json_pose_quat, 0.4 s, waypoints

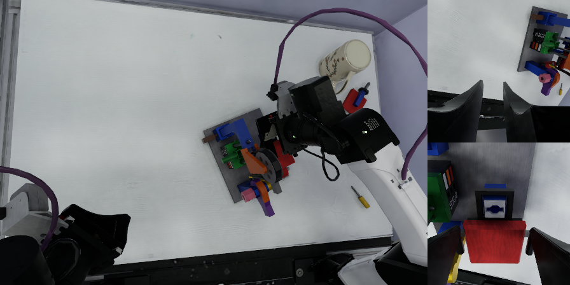R 368 -105 123, 19 9 -98, 39 -92 -1, 81. L 216 261 229, 58 -22 -79, 47 -70 54, 23. Camera 297 199 700, 12 -23 -97, -2 -97 23
{"right": {"position": [0.368, -0.105, 0.123], "rotation": [0.024, -0.975, -0.196, -0.101], "gripper": 0.081}, "left": {"position": [0.216, 0.261, 0.229], "rotation": [0.213, 0.888, 0.325, 0.247], "gripper": 0.023}}

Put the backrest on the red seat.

{"right": {"position": [0.361, -0.107, 0.157], "rotation": [0.024, -0.975, -0.194, -0.107], "gripper": 0.082}, "left": {"position": [0.216, 0.260, 0.229], "rotation": [0.213, 0.888, 0.323, 0.247]}}
